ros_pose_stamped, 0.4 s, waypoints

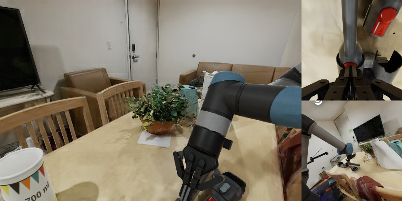R 501 288 84, -11 57 -82, -98 -19 1, 1. Camera 361 500 411, 74 -56 -37, -60 -80 0
pose: {position: {x: 0.5007, y: 0.2878, z: 0.0844}, orientation: {x: -0.733, y: 0.609, z: 0.236, w: 0.191}}
gripper: {position: 0.0013}

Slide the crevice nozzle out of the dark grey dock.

pose: {position: {x: 0.5019, y: 0.2832, z: 0.0808}, orientation: {x: -0.732, y: 0.610, z: 0.236, w: 0.191}}
gripper: {position: 0.0000}
